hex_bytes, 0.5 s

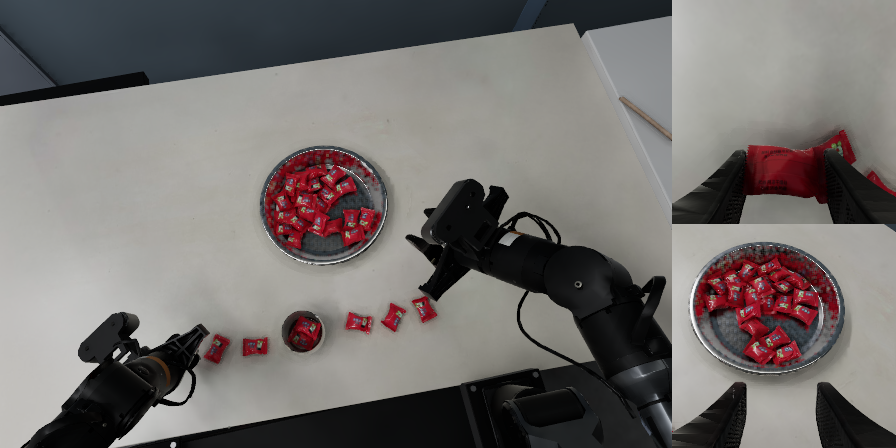R 117 556 177, -52 72 46, 61 -6 79, 39. L -252 697 8, -1 98 22, 71 -15 68, 42. Camera 760, -1 95 31, 100 1 0

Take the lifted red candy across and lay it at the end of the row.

70889F7766F27C47C39987FC7A493785484A8679FD
